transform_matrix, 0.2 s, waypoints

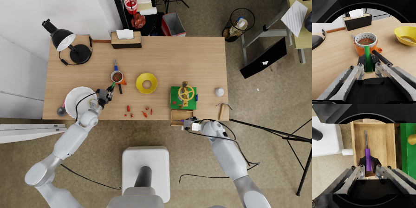R 489 -322 25, 18 33 -93, 98 -13 14, 16. L 741 197 59, 80 -33 -50, -37 -93 0, 16. Camera 474 -110 1127, 13 0 -99, -2 -100 0
right matrix: 0.076 0.981 0.177 0.489 0.935 -0.132 0.330 -0.322 0.347 0.140 -0.927 0.025; gripper: 0.016
left matrix: 0.462 -0.375 0.804 0.741 -0.184 -0.927 -0.327 0.197 0.868 0.004 -0.497 0.059; gripper: 0.016

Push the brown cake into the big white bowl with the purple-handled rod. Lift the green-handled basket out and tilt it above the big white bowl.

right matrix: 0.077 0.981 0.176 0.487 0.934 -0.133 0.331 -0.321 0.348 0.139 -0.927 0.049; gripper: 0.000
left matrix: 0.462 -0.372 0.805 0.740 -0.182 -0.928 -0.325 0.197 0.868 0.003 -0.496 0.083; gripper: 0.000
